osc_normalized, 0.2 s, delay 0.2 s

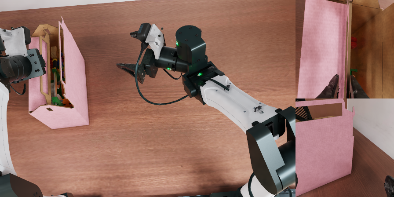R 410 57 248, 38 90 -19, 92 -39 -2, 96. L 398 300 234, 54 -16 -83, 8 -97 24, 10. Camera 38 20 909, 33 -1 -94, -7 -100 -1

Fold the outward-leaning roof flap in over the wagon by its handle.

[0.000, 0.000, 0.000, 0.000, 0.000, 0.000, -1.00, 0.001, 0.000, 0.268, 0.007, -0.003, 0.008, 0.08]
